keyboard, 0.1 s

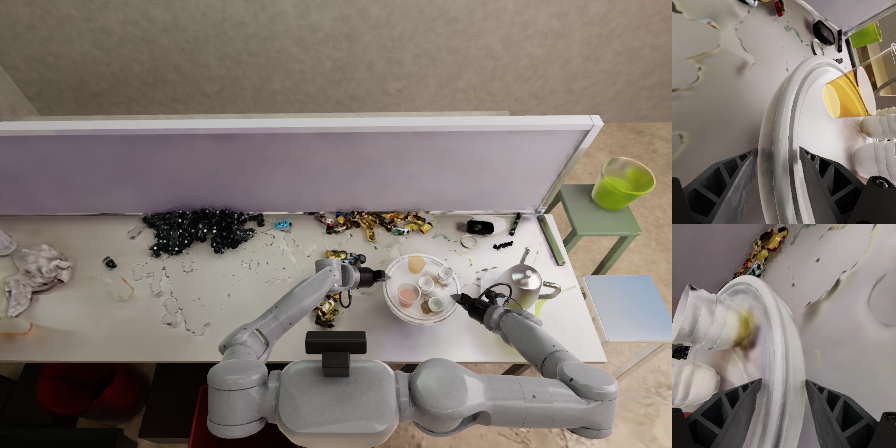R 368 1215 545, -45 63 63, 68 70 -21, 33. L 143 1214 616, 73 63 27, 68 -70 -20, 31. Camera 1333, -2 82 57, 100 2 0

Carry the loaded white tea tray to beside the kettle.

R> d6 f1 x33 L> d6 f1 x31
